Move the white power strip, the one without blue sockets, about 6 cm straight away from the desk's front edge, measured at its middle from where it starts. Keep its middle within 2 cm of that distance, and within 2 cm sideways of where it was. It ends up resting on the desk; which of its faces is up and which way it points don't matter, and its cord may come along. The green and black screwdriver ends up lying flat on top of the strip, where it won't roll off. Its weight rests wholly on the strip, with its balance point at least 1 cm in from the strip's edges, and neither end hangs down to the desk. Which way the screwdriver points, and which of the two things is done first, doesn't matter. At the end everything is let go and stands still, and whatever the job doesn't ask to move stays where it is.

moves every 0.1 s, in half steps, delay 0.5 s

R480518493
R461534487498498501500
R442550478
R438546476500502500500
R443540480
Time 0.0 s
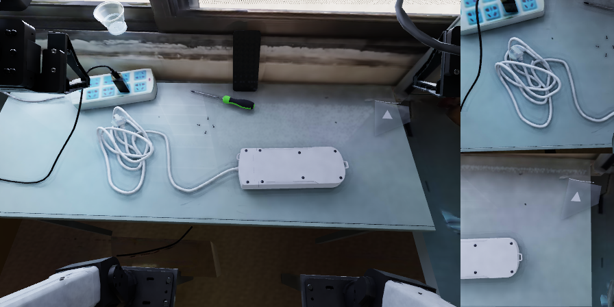C565 R572562305502588547600499498098 L432564309506588547600497493098

R445540483503508500500
R448546483503508500500
R445550483503508500500
R466532490504510502500
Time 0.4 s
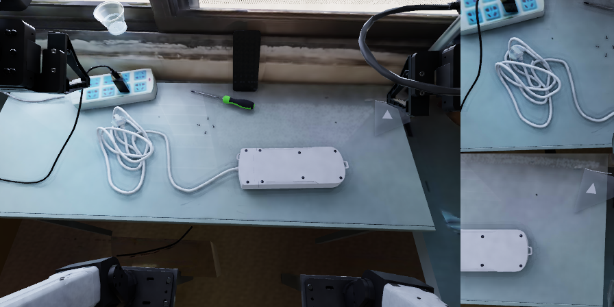C565 R563570302499590544600499503098 L432564309506588547600497493098

R467530492506512501500
R464534492506512501500
R448550483503508500500
R466534488503508500500
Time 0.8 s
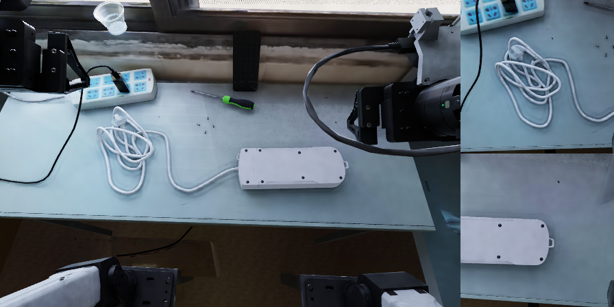C565 R552579298499591542600499506098 L432564309506588547600497493098

R470534492504510502500
R465538493506510501500
R455552486503506500500
R467538489503508500500
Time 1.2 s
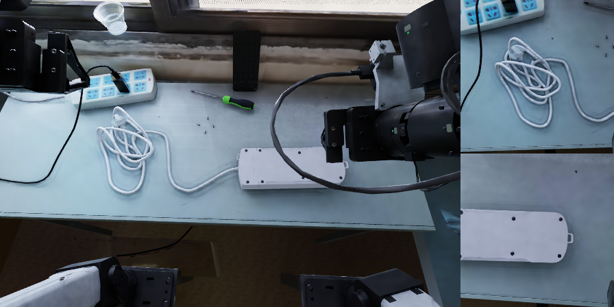C565 R544587295498591541600499506098 L432564309506588547600497493098

R478532497506510501500
R480528500506510501500
R478534497503508500500
R483530497503508500500
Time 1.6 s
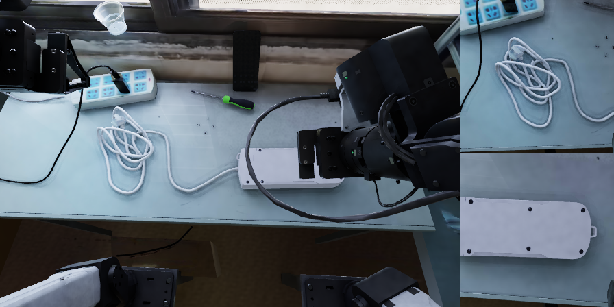C565 R537595292498592539600499507098 L432564309506588547600497493098

R487524499503508500500
R492520499504506499500
R493518500503506498500
R494518499
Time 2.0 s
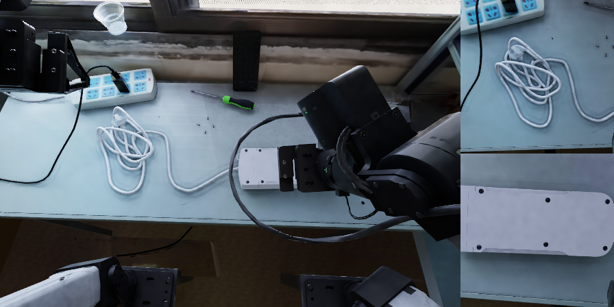C565 R532601290498592540600499506098 L432564309506588547600497493098

R497518500
R497518500
R499514498
R502510499
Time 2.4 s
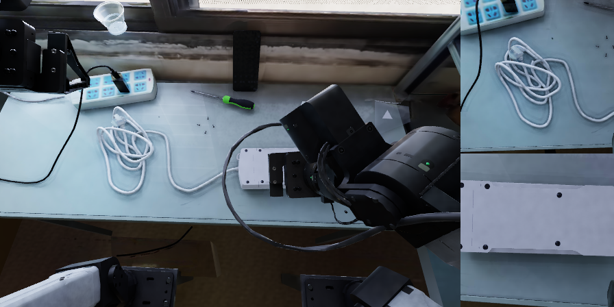C565 R530604290498591540600500505098 L432564309506588547600497493098

R504506499
R507504500
R507502500
R506502498
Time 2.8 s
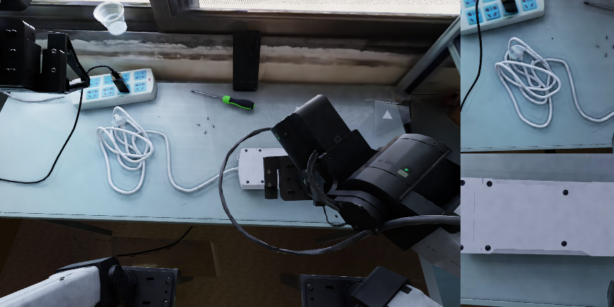C565 R528607290498591541600500504098 L432564309506588547600497493098

R506502498
R508504497
R508504497
R506504498
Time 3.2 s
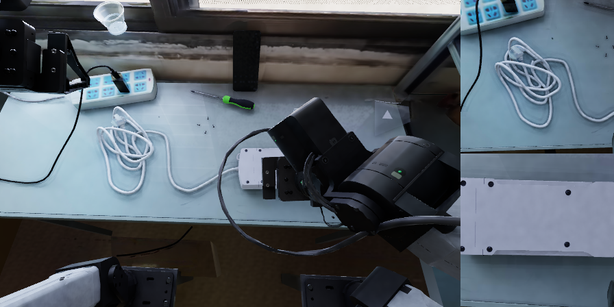C565 R528607290498591541600501504098 L432564309506588547600497493098

R506502498
R506502498
R508502497
R508504497
R506504498
R506504498
R506502498
R508504497
R508504497
R508504497
R508504497
R508504497
R506502498
R506502498
R503500498
R503502498
R503502498
R504526492 L517514513501514502500
R502552486 L533528525504528502500
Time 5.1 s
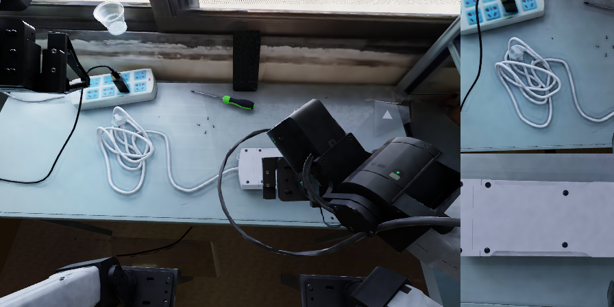C565 R529607290499591542600500503098 L432564309506588547600497493098

R501576482500502500500 L546536533505540504500
R498578487502504503500 L551534539510544503500
R493556498506506505500 L544520537511538502500
R490554503508506507500 L547524540511542502500
R488562501508504507500 L555528544511546502500
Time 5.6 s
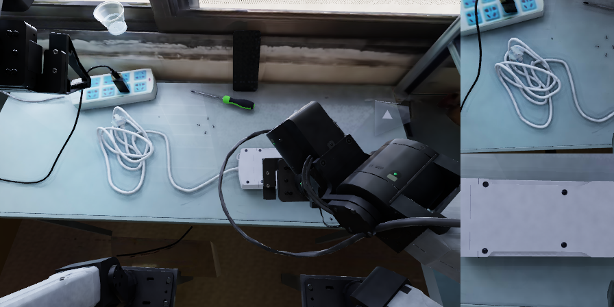C565 R529611288501592540600498503098 L433566310507589546599498488098

R491548501506504505500 L544524537507538500500
R493540510506504505500 L548528539507540500500
R488528524510502507500 L552530541509544499500
R490520537508502504500 L562540544510552500495
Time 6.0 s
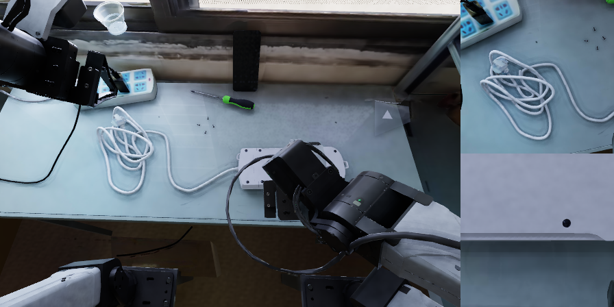C565 R530624284502592539600497502098 L439571315513588546595501470098

R495510548505502504500 L569544546510556500495
R495494561505500504500 L568542549510556500490
R490484567506498505500 L568538549512558499493
R481480569506494508500 L570540548512558499490
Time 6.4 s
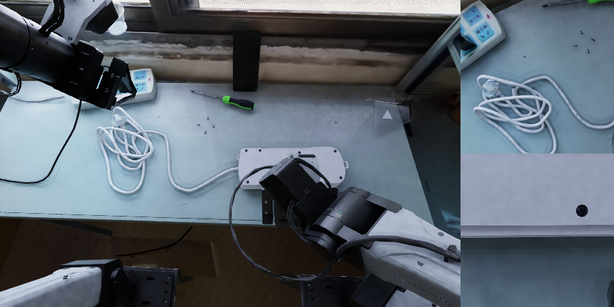C565 R530633284502592539600498501098 L446576321520587544588504452098

R480482567505492506500 L570542545512558499493
R482482567505494506500 L571542542510558500490
R482480570506494508500 L571542542509558499494
R482480570507494510500 L571540542510560497490
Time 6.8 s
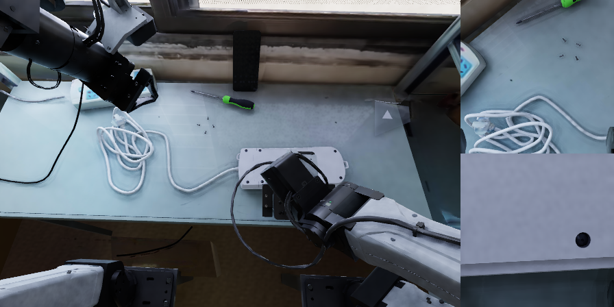C565 R532636289505592539600496498098 L455584328529587539572507431087

R482480567509494509500 L570532545513560498493
R481482551508494507500 L571526547515560497490
R481482539508494507500 L573524546515560497494
R483482527506496508500 L571530542512560496490
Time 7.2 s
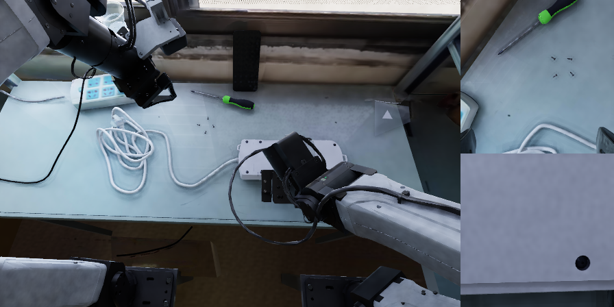C565 R532636296505592538600495498098 L464593334537587532551510414075

R483482525506496508500 L570534538512560496493
R485482523506498508500 L569538534509558496490
R485482523506498508500 L567536530509556496493
R485484523506498508500 L553522518506544495500
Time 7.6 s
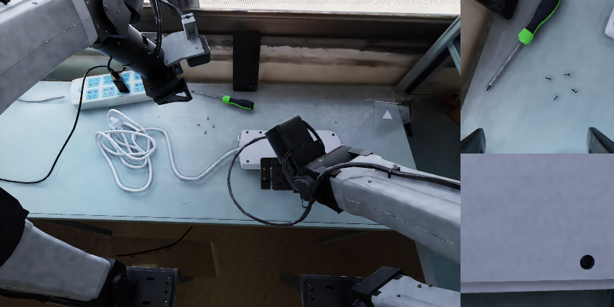C565 R532636301504592539600496500098 L474601341543587523525513404063

R485484523506498508500 L545520511504538495500
R485482523506498508500 L541518505502534496500
R485484523506498508500 L541520505501532494500
R485484523506498508500 L536524498496530495500
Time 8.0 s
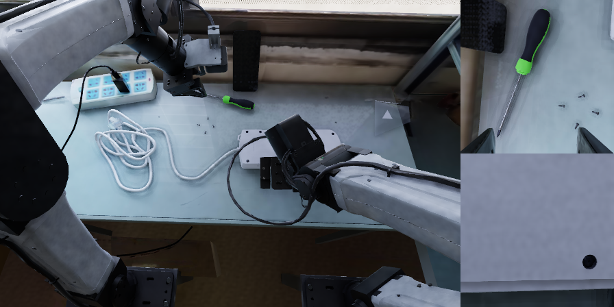C565 R532636302504592539600496500098 L483608348546588515498518402050

R485484523506498508500 L530516493495522494500
R485482523506498508500 L524512492495520494500
R485482523506498508500 L523510491495518494500
R487484522505498506500 L526512491494518495500
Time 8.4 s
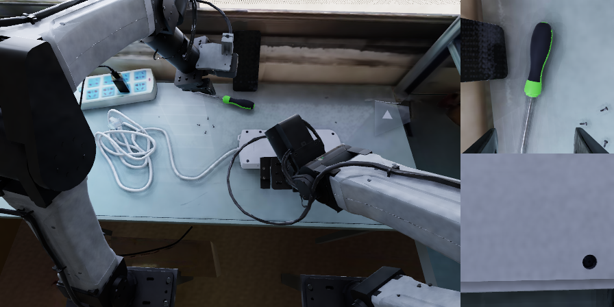C565 R532636302504592539600496500098 L488612352547588511482522404050

R489488518505498506500 L527516490494516495500
R490488517505498506500 L526516488494516495500
R489490515504498505500 L523514488492514493500
R489490515504498505500 L519508489492510493500
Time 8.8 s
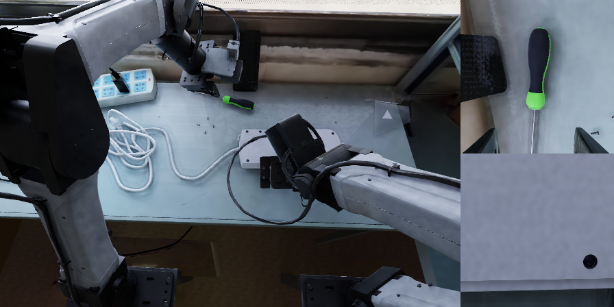C565 R531635302503592539600497500098 L490615353547588508473523406050

R489490515504498505500 L515504489492508493500
R489490515504498505500 L515500489492506493500
R489490515504498505500 L513500488491506494500
R489490515504498505500 L513500488490504493500
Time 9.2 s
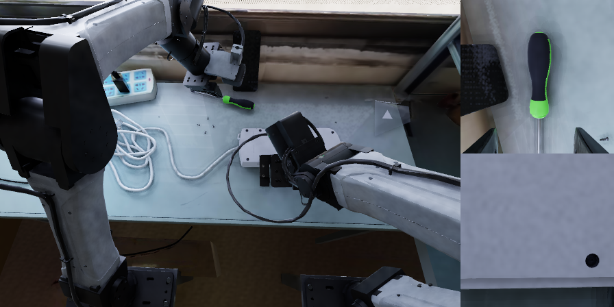C565 R531635303503592539600497500098 L493617353547588507468524409050

R489490515504498505500 L515502487490504493500
R492490513 L514504485490504493500
R494494509 L514504485490504493500
R498498504 L512504486490504493500
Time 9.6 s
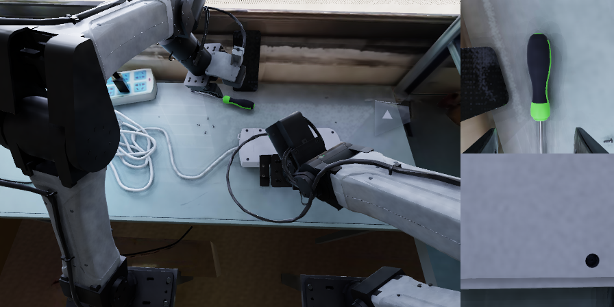C565 R531635303503592539600497500098 L493617354547588506466525409050

L512504486490504493500
L512506486490504493500
L512504486491502494500
L512504486491502494500
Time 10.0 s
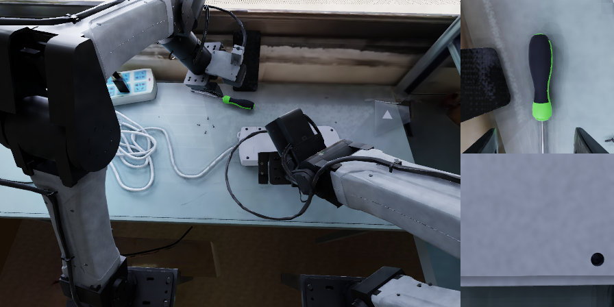C565 R530634304501592540600499501098 L493617354547588506466525409050

L512504486490502493500
L512504486491504494500
L512504486491504494500
L512506486490502493500
L512504486490502493500
L512504486490502493500
L511506485488504494500
L511506485488504494500
L512504486491502494500
L512504486491502494500
L512502486491502494500
L511504485491502494500
R505472486 L519516486491502494500
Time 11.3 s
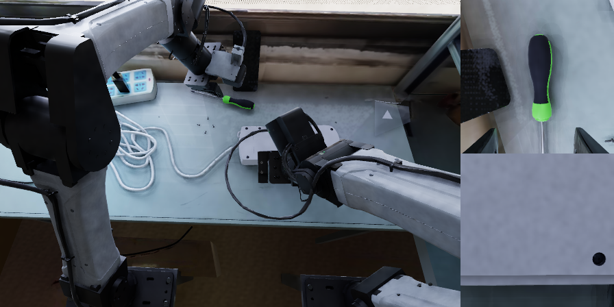C565 R530634304500591540600499501098 L493617354547588506465525409050

R510446473 L529530486491502494500
R512446472 L529530486491502494500
R528440470 L531542488488500494500
R546448464491502494500 L527546490488498494500
R556444459488500494500 L527550490489498495500
R559436462491498494500 L527548490489498495500
R559438462488496494500 L527544490491498494500
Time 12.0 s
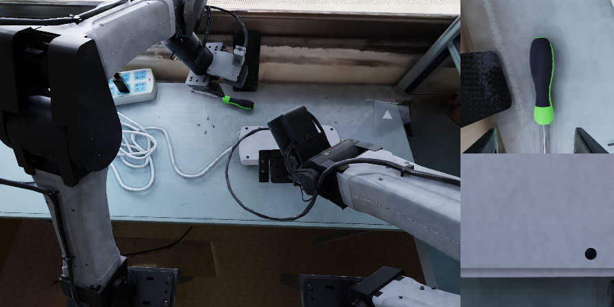C565 R530627304498590544600501501098 L495618354548588506464526410050

R560442461485494493500 L526542491491498494500
R546464461485492493500 L519536491490498497500
R543462461485490496500 L519536491490498497500
R546460461485490496500 L520538490490500497500
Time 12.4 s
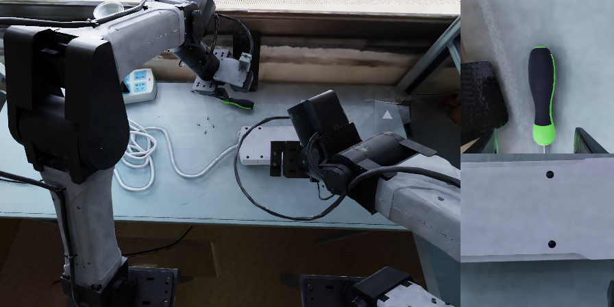C565 R536616303499589546600502498098 L498623354548588505465525410050

R550444466488490497500 L520542490490500497500
R539454469490492497500 L516538488490498497500
R534456465489490498500 L515538487489498498500
R538458464487490499500 L515536487489498498500
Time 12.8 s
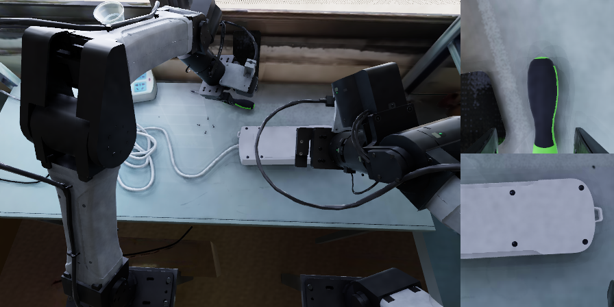C565 R545607302501589546600500497098 L501627354549587506465525410050

R545446467488490501500 L516536491490498497500
R535458470488490501500 L515534489490500497500
R528462467487488502500 L512530489492500499500
R525468467485488503500 L511526487492500499500
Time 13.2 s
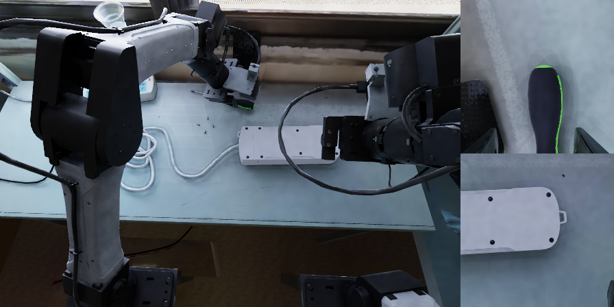C565 R554597302503589546600499496098 L502630354549587506465526410050

R526466468485488503500 L509524486490498500500
R522468472488488504500 L507526485490498500500
R507484472488488504500 L505526484489498498500
R501492474486488505500 L504526485490498500500
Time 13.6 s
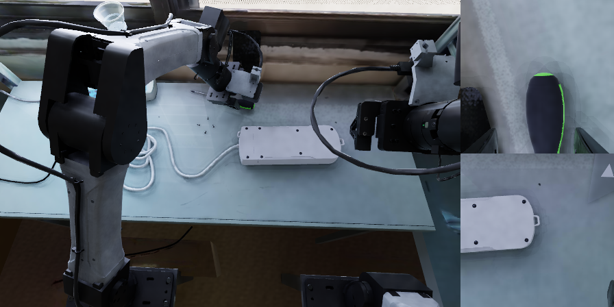C565 R563587301504589546600498495098 L504632355549587506465526410050

R499494476488490507500 L504526485488500501500
R502492479489492505500 L502524486488500501500
R499492478492494506500 L502524486490500500500
R495494479492492506500 L502518486490500500500
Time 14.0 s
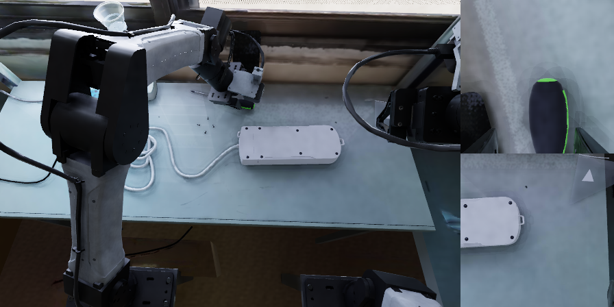C565 R570579300504589546600498496098 L505632355550587507466527410050

R494496482490494507500 L503514488492500499500
R495496484490494507500 L503514488492500499500
R495496484492494506500 L503514488492500499500
R493502483492494506500 L503514488492500499500
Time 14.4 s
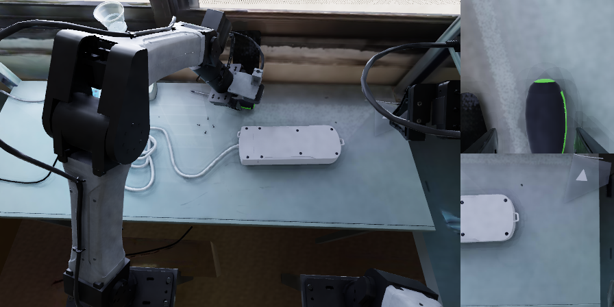C565 R572577299503589544600497498098 L505634355549587506466526410050

R487504482492494506500 L503514488492500499500
R484508485492494506500 L503514488492500499500
R485508486492496506500 L503512488492500499500
R485508486492496506500 L503508488492500499500
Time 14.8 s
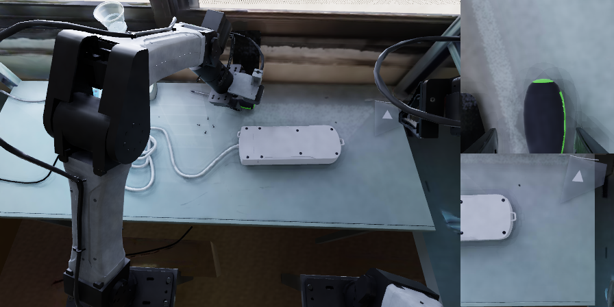C565 R574574299503590544600498498098 L505634355549587506466526410050

R488508487492496506500 L503508490494500499500
R488506487493496508500 L503506490
R488506487495496506500 L504506492
R485506486495496506500 L503508490494500499500
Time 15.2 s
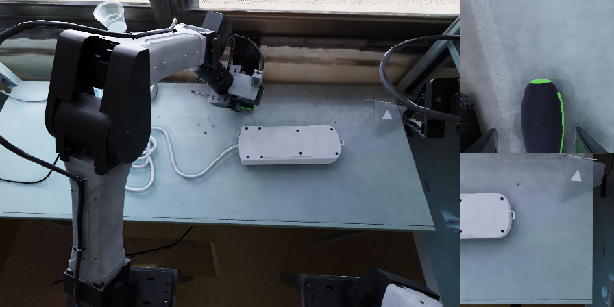C565 R574574299503590544600497499098 L505634355549587505466525409050

R485506486494496505500 L502508489494500499500
R485506486494496505500 L502508489494502499500
R485506486495498506500 L503508490494502499500
R488506487495498506500 L502508489494502499500
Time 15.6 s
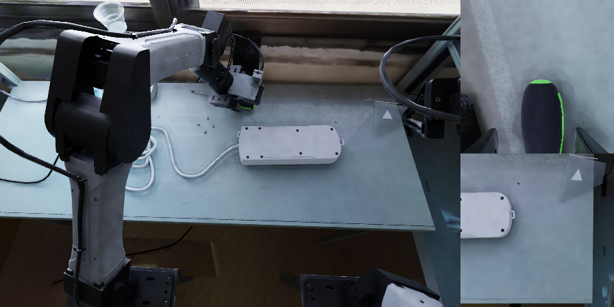C565 R574574299503590543600498499098 L505634355549587505466525409050

R488506487494498505500 L503508490
R488506487494498505500 L503506490
R487506485494498505500 L503506490
R488506487494498505500 L503506490
R488506487494498505500 L503506490
R488506487494498505500 L503506490
R488506487494498505500 L503506490
R488506487494498505500 L503506490
R489506488495498506500 L504506492
R490504490496498505500 L502506493
R492502496 L501506494
R495500496 L501506494
R496500498 L499506496
R496500498 L499506496
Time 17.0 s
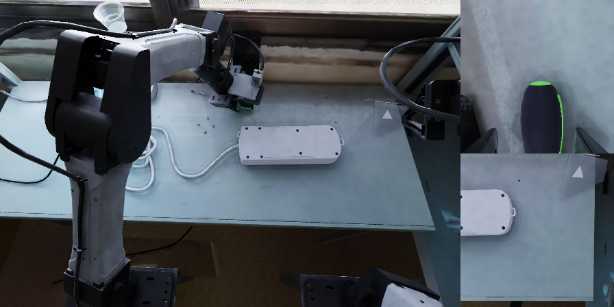C565 R574575298502591542600498499098 L505635354550586505466524409049

L499506496498500501493
L499506496498500501493
L500506497498500501486
L500504497498500501486
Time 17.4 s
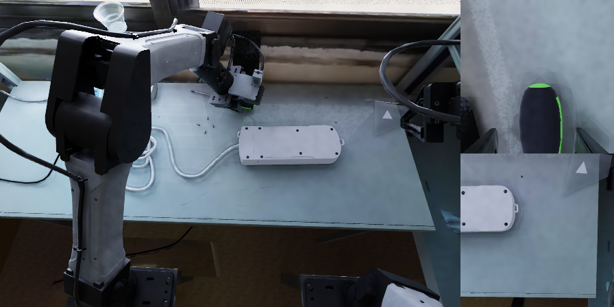C565 R573575297501591541600499499098 L505635354550586504466524409049

L500504500498500501486
L500502503501500502486
L501500504501500502486
L499500506503500500486
L499500506503500500493
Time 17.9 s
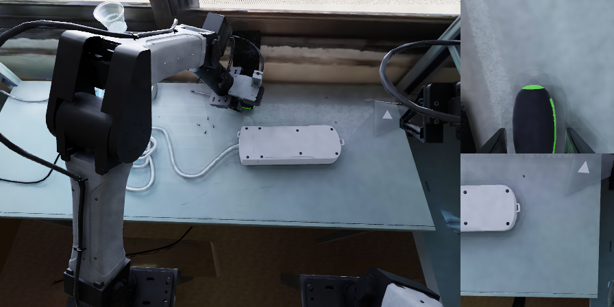C565 R573575297500591541600500500098 L505635353550586502466522409031

L499500506503500500493
L499478506503500500493
L501456504
L504418505
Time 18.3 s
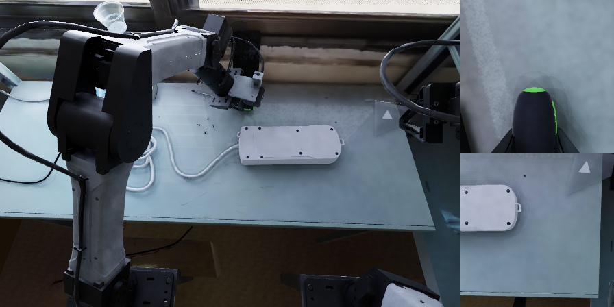C565 R573575297500591541600501500098 L505636353550586502466522408025

L506384508
L529370492504496499490
L548368467503494500490
L563392447497490502490
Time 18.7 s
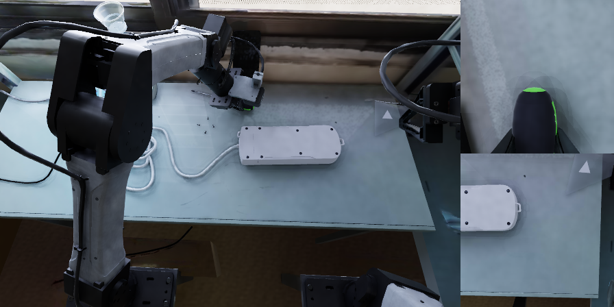C565 R573575297500591541600501500098 L505635352550587501466520408025

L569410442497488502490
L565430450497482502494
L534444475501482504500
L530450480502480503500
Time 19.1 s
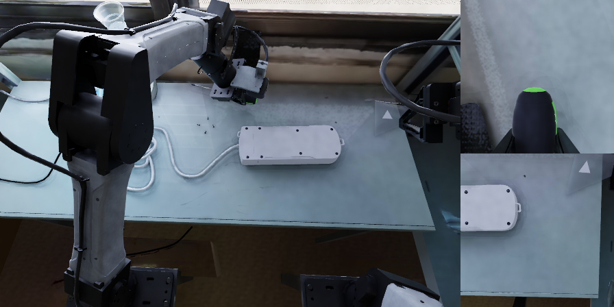C565 R573575297500591541600501500098 L509626351549587498466517408024

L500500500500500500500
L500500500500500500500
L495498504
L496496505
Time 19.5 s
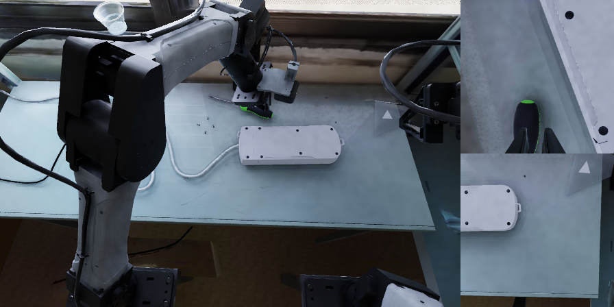C565 R573575297500591541600500500098 L522622339547588491466509406010

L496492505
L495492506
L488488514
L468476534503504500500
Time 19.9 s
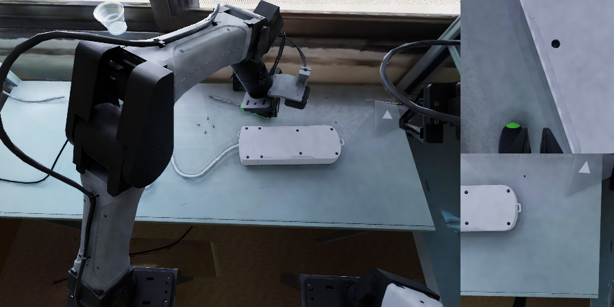C565 R573575297500591541600500500098 L524623336546588489467506406010

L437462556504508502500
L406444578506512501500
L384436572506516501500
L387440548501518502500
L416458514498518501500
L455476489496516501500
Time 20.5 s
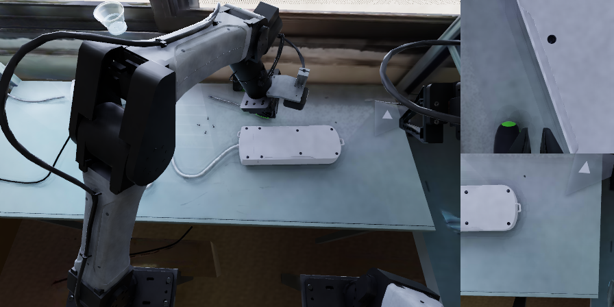C565 R573575297500591541600500500098 L522622339545588488466504406010

L480486480496512501500
L497484485499510498500
L501484494500506497500
L500484500
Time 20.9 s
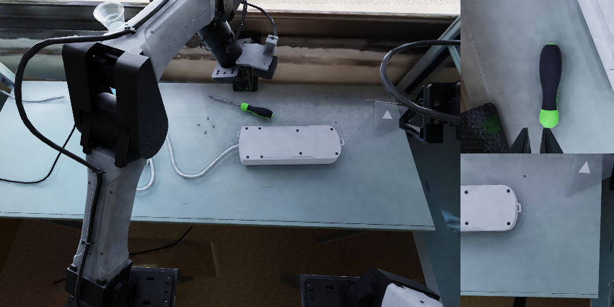C565 R573575297500591541600500500098 L504614353545589490463508407010

L501484502
L501482502
L500482503
L500482503
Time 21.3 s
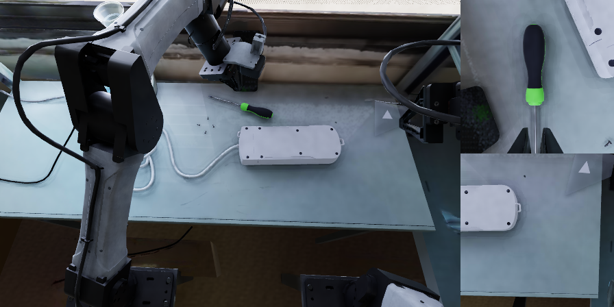C565 R573575297500591541600500500098 L502615350543589485459504409010

L500484503
L500484503
L500484503
L500484503
